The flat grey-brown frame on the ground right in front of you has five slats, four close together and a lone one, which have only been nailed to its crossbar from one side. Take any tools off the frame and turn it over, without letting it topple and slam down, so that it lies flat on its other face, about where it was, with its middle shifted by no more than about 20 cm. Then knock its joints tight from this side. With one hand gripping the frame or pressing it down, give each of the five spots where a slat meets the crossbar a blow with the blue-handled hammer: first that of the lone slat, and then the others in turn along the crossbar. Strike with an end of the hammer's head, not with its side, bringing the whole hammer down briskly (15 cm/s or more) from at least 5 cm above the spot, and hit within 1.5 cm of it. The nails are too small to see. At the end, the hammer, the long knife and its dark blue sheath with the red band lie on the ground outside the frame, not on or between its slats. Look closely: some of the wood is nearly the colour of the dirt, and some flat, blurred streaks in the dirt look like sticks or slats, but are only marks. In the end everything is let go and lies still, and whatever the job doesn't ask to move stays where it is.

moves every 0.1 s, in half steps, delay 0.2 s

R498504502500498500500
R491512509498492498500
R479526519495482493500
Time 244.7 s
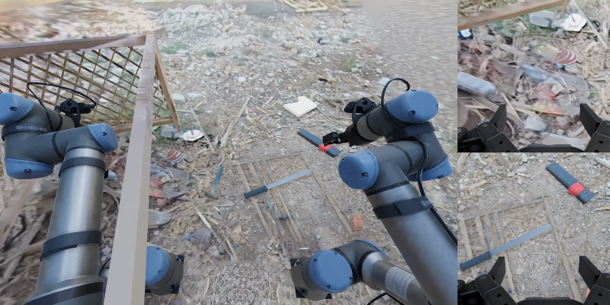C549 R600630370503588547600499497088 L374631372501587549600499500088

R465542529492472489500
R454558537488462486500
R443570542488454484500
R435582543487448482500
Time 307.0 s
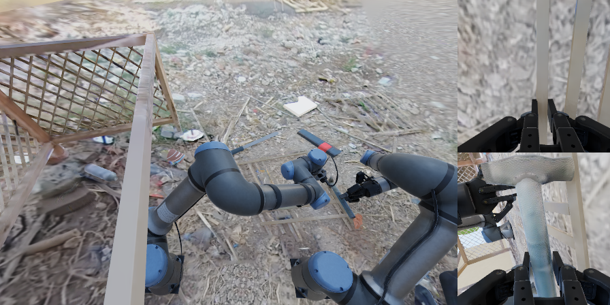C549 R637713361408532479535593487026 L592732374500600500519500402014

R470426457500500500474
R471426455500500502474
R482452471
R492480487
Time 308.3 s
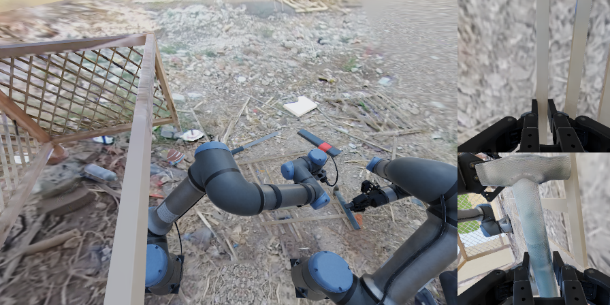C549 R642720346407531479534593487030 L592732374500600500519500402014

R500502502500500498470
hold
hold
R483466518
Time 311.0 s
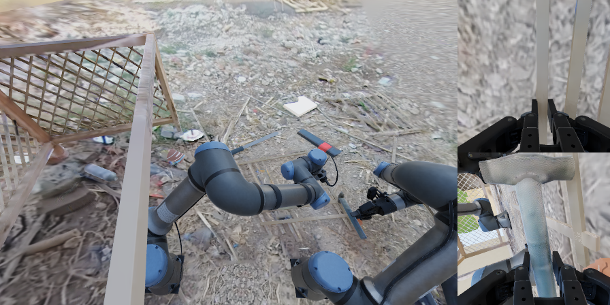C549 R642713338408532479535593487026 L592732374500600500519500402014

R477428413500500500474
R479428414500500500475
R486454445
R493480477
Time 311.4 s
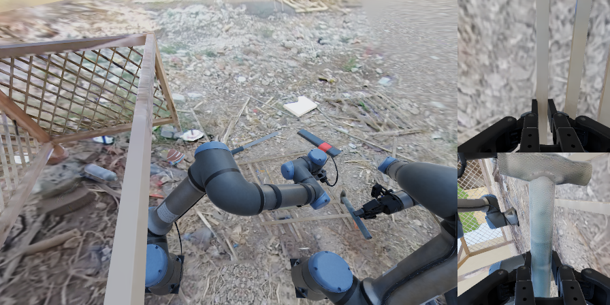C549 R638701326408532479535593487026 L592732374500600500519500402014

hold
hold
R528546486
R576630455
R593666437
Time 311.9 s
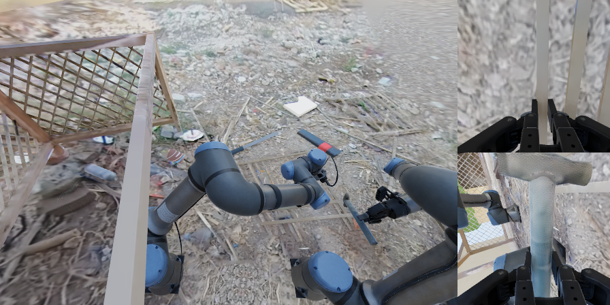C549 R640703322408532479535593487026 L592732374500600500519500402014

R557608456
R516534486
R502502500500500498470
R502502502500500498471
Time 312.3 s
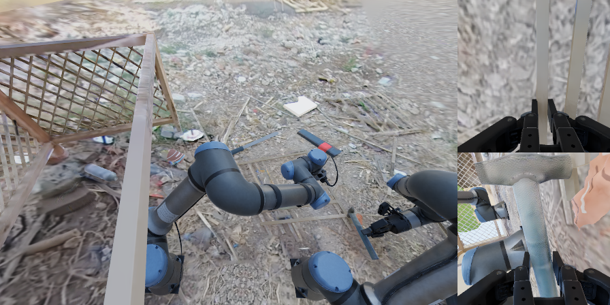C549 R649720315407531479534593487030 L592732374500600500519500402014

R502502502500500498471
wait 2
R483466518
R467430533
R489404531502498484490
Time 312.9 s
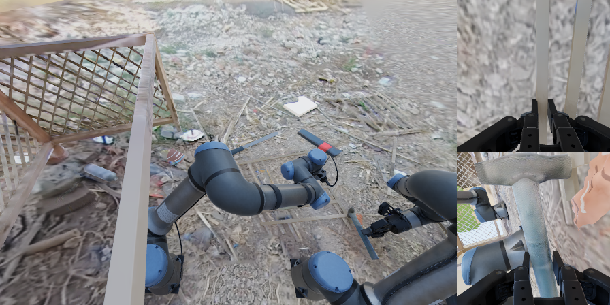C549 R649719316408532479535593487029 L592732374500600500519500402014

R528406516505494470475
R558406507506492458475
R557406509507492457475
R536438506504496472490
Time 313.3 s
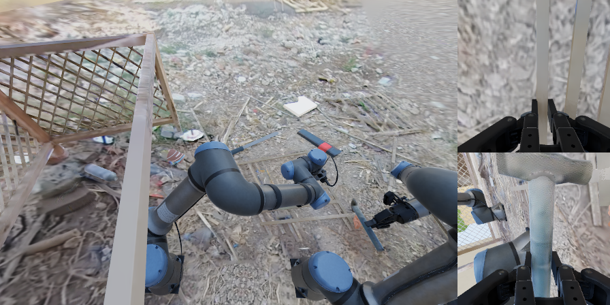C549 R650702320414546477549587491026 L592732374500600500519500402014

R514474502502498488490
hold
hold
hold
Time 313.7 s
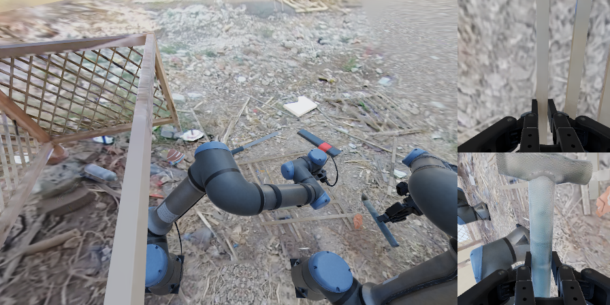C549 R655695321421556476559580493026 L592732374500600500519500402014

R502504500500498498490
R503516505501496492490
R509532509500490484490
R512548516502488476490
R519558521501484468490
R524566528504484460490
R531566537505482454490
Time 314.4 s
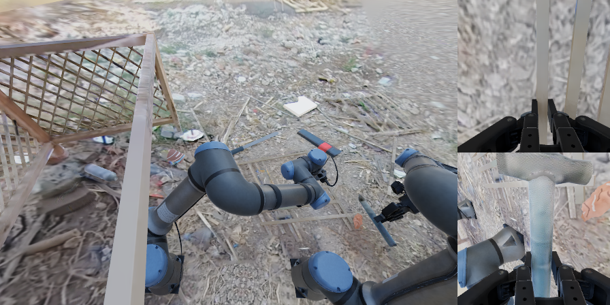C549 R657703324431566472570572499026 L592732374500600500519500402014

R533566548507484453490
R536560556510486449490
R537554560514488450490
R537542564516488448490
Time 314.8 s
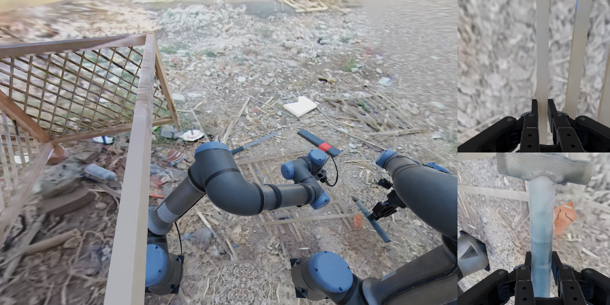C549 R663715332457585469587548509026 L592732374500600500519500402014

R532532568518490452490
R528522569519494454490
R524512564521496459490
R520504556520498465490
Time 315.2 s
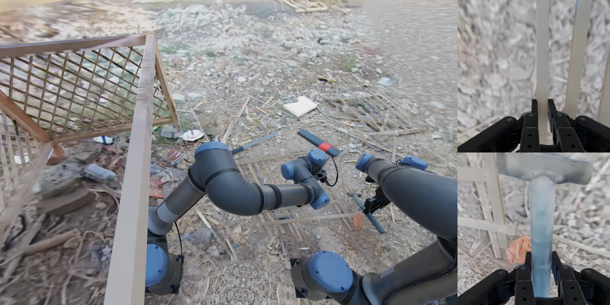C549 R670723345490597478597514520026 L592732374500600500519500402014

R515498547517500470490
R511496536514500478490
R507494523508500485490
R502496510505500495490
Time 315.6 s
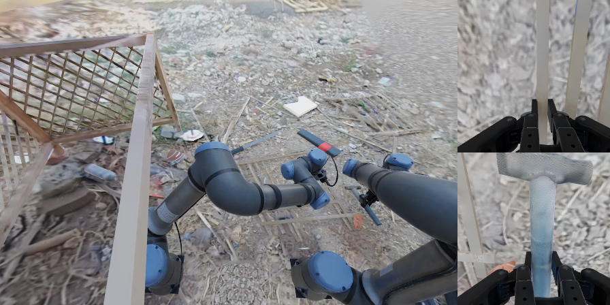C549 R672723353508599488598495521026 L592732374500600500519500402014

R502496502
hold
hold
hold
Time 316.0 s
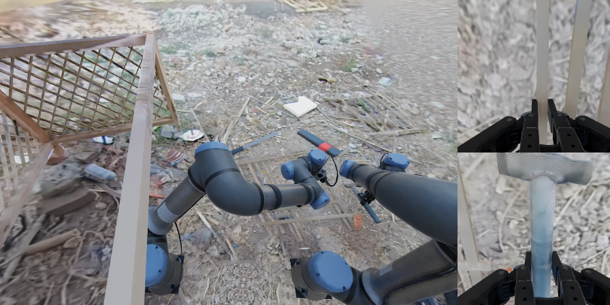C549 R672723354509599489598493520026 L592732374500600500519500402014

hold
R500508500
R500520500
R500530500
R500532500
R500522500
